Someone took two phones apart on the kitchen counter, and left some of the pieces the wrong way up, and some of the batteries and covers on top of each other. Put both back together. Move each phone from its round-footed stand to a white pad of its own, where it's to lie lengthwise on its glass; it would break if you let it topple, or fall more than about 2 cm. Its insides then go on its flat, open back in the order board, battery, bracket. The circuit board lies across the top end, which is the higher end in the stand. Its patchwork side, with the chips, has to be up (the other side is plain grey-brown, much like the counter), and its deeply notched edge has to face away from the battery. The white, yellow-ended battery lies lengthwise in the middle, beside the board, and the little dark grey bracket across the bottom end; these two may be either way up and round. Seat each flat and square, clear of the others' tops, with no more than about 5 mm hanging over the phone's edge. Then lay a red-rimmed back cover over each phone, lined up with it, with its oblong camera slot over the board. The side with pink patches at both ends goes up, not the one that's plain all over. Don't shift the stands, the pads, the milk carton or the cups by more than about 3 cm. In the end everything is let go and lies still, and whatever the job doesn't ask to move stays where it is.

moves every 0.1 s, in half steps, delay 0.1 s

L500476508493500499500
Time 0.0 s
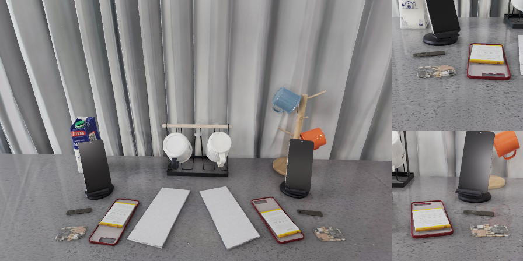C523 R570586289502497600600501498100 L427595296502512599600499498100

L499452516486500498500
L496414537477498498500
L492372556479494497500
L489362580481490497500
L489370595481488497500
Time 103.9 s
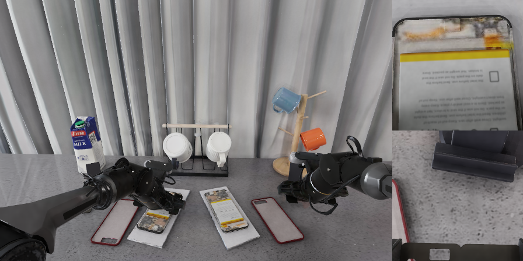C523 R571601373506580559600498493066 L479618380514584553595503470080

R440498488497488500500 L500496500
R441500484497488500500 L499484499
R436498482500486500500 L500472500
R424498479500484500500 L500464500
R440502483499488499500 L499468501
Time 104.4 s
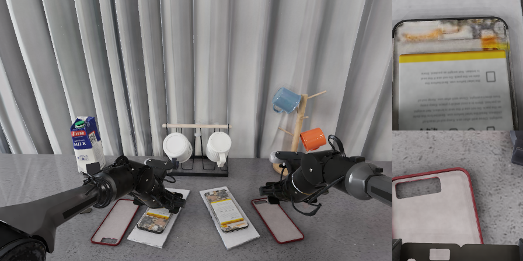C523 R556600371499580559600498503066 L479617380515584552595502469080

R438506481499488499500 L490464502501498499509
R434510477497486500500 L482462502501496499509
R424512471497484500500 L476456502
R442510477500486500500 L480464504503496500500
R441516476500486500500 L461472507503492500500
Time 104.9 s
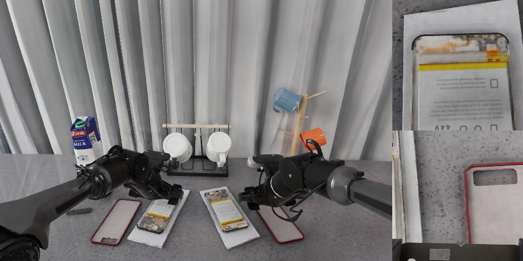C523 R541600366493581559599498514066 L477610381514584553596502471088

R437518474500486500500 L441478511503488500500
R434518475500486500500 L430482512503484500500
R445524480501488501500 L417492508503482500500
R458528483501492501500 L413500507503482500500
R470532489503494500500 L408502508506482500500
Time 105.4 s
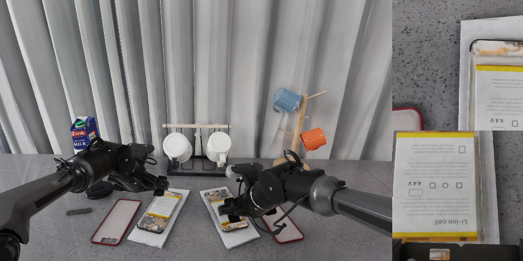C523 R528603361487581557597498524066 L466605382511583555598502478088

R480526492 L430500509506486500500
R489524498 L432500506506486500500
R496524499 L424500503504484501500
R497526500 L415502501506482503500
R500526500 L431502502504484501500
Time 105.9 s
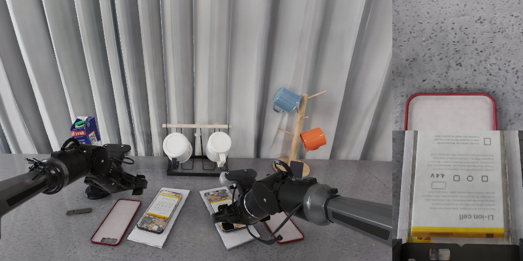C523 R525605359486580558597498526066 L450605383505582558599502489088

R500522500 L431506499506484500500
R500520500 L423510495506484500500
R500518500 L415512492507482501500
R500518500 L432510497506486500500
R500518500 L435516494506486500500
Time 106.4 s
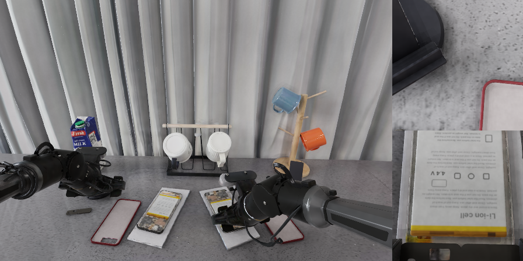C523 R525606359486580558597498526066 L434606381498580560600502500088

R500514500 L436524490504486501500
R500508500 L439528490504486501500
L449524494504488501500
L460526496503492500500
L470526497503494500500
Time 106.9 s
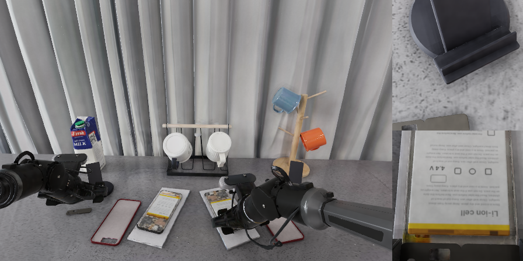C523 R525608359486580558597498526066 L423609379493579561600502509088

L477528498
L480526498
L484524499503498500500
L486520501
L490522502
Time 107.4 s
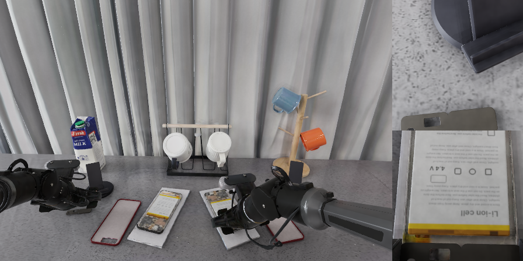C523 R525608359486580558597498526066 L419612378491578562599502511088

L493524502
L496526502
L496524502
L497520503
L497518503
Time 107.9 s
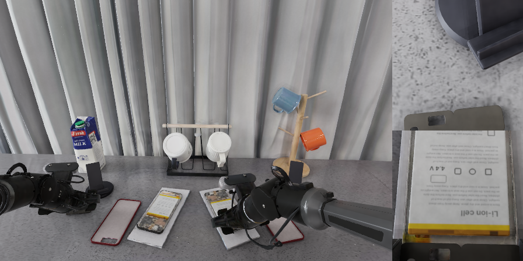C523 R525608359486580558597498526066 L418614378491577563599502511088

L497518503
L497518503
L497518503
L499518501
L499516499
L499510499
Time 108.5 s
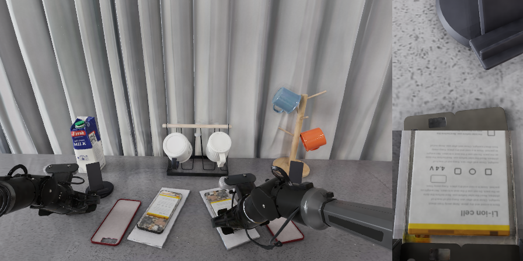C523 R525608359486580558597498526066 L418615378491577563599502511088

hold
hold
hold
R500506500 L500508503500492500495
R499512501 L502516504500484500495
R499516501 L502524504500486500500
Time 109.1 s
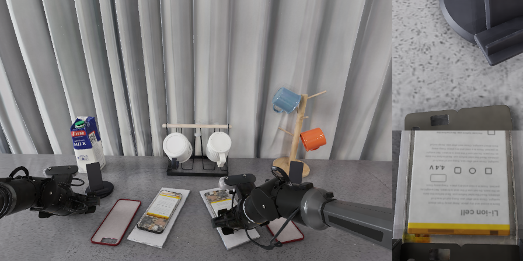C523 R525609359486580558597498526066 L417617378490578562599502514085

R497516503 L506528503500494500500
R499512501 L507528501
R499508501 L506528500
R497504500 L506520500
L504518496
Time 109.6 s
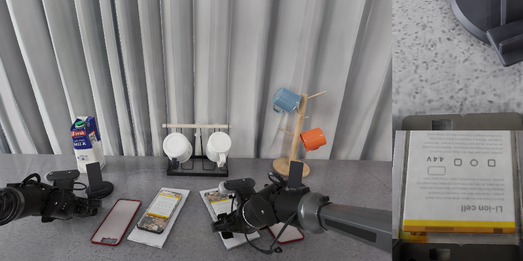C523 R525612359487581558597497526066 L416620379487576563598502518084

L504518493
L505518491494498500500
L505518491494498500500
L505520491494500500500
L504518493494500500477
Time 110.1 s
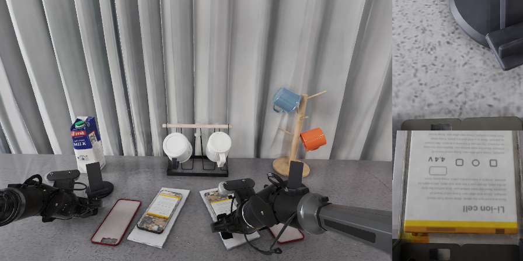C523 R524612359487580558597498526066 L416620380487576564598502519084

L504516493494500500477
L504516493494500500489
L504516493
L504516493
L504514493
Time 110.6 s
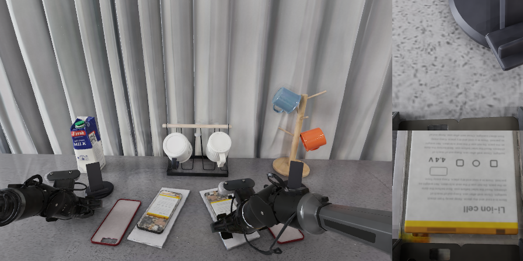C523 R524612359486580558597498526066 L416620380486576564598502518066

L504492493494500500506
L501476493
L501474493
L500464494
L499454499
L497446500
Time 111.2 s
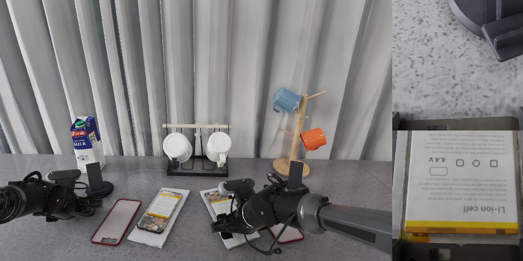C523 R524612359486580558597498526066 L417620378487579560598502519066

L496440504507500501500
L496436507509500502500
L495436512511502502500
L496430513514502502500
L498428514514502502500
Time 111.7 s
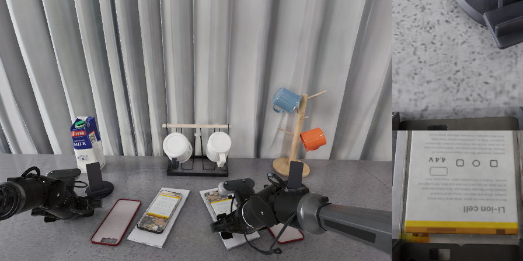C523 R524612359486580558597498526066 L417619376487582556598503519066

L495426514514502502500
L496430516514502502500
L495436514514502502500
L495440514514502502500
L495442514514502502500
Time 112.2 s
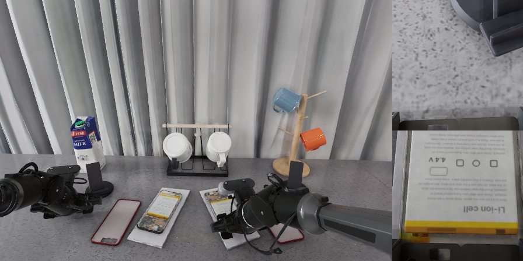C523 R524612359486580558597498526066 L417617377487582556598503519066

L495442514514502502500
L495442514516502501500
L495452512513500501500
L495472509507500501500
L496488504
